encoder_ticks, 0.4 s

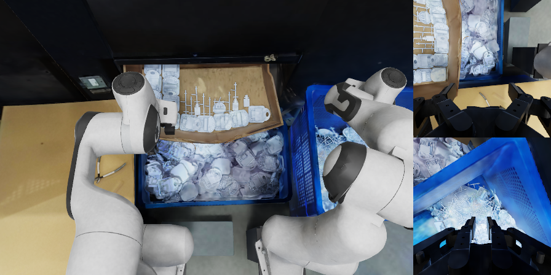R joints -21 7 -8 -135 2 149 -132, 477 -485 604, 12 -7 -99, 83 -54 14, 20. L joints 1 -41 0 -153 -1 111 45, 327 220 756, -1 -1 -100, -100 -1 1, 85. Camera 3 51 1622, 35 1 -94, 0 -100 -1
1812,2122,1951,517,2065,3743,547,20,2055,1578,2044,306,2039,3317,2563,85

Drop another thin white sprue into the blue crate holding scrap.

1812,2118,1949,513,2065,3744,546,19,2055,1578,2044,306,2039,3317,2563,85
